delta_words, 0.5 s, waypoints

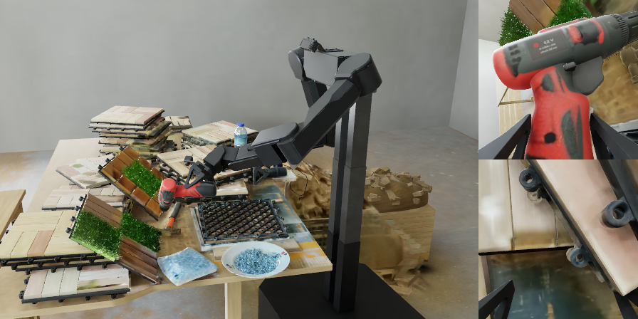R 63 809 1992, -40 92 -4, -9 0 100, 100. L -171 694 1592, -64 52 -57, 15 81 57, 57. Camera 878, 0 34 94, 100 0 0

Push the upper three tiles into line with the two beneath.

R right 2 away 1 tipaway 0 close 1 L right 0 close 41
